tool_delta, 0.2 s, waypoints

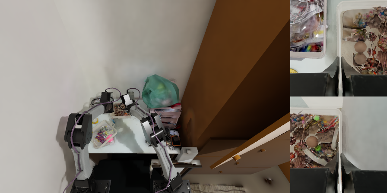R -104 817 631, -4 67 74, 100 0 6, 3. L -267 815 609, -4 76 65, 100 2 5, 3. Camera 866, 1 73 69, 100 -2 0

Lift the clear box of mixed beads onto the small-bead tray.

R566503443498506501497 L559500440498506500497
